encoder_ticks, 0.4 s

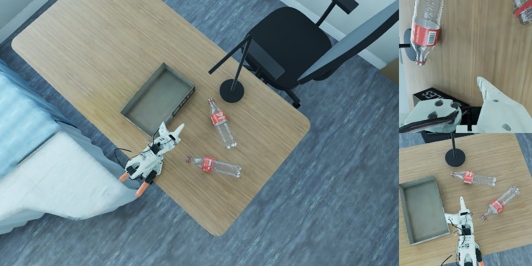R joints 11 -82 70 60 11, 159 -32 86, 65 -14 -74, -75 0 -66, 109. Camera 40 -228 1191, 16 13 -98, 64 -77 1
2171,1116,2846,2732,2171,109

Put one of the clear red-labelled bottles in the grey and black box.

2212,1649,2531,2619,2110,92
